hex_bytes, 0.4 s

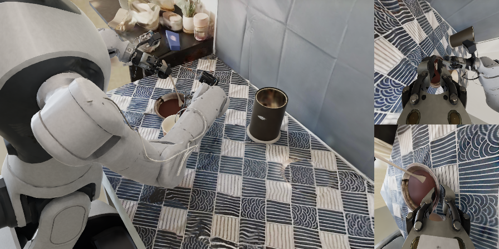R 22 900 974, -20 74 65, 87 44 -23, 10. L -71 816 1094, 89 44 -10, 30 -75 -59, 3. Camera 938, 0 71 71, 100 0 0

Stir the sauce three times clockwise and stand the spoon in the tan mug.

800800800800800800FFF62881A77C7FB7F6607FFF
